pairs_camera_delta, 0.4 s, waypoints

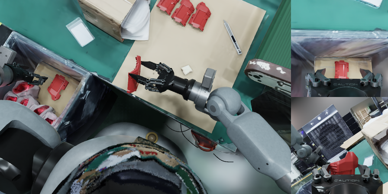R -30 -91 839, -91 -38 18, 39 -62 68, 71. L -425 -94 1033, 15 -12 98, 88 47 -8, 88. Camera 993, 0 -17 -99

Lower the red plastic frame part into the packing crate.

R: position x=-21 y=-8 z=-12 rotation rx=-11.4 ry=-14.3 rz=+2.9 grip=-40 | L: position x=+15 y=+0 z=-54 rotation rx=-0.1 ry=+4.7 rz=+0.2 grip=-1
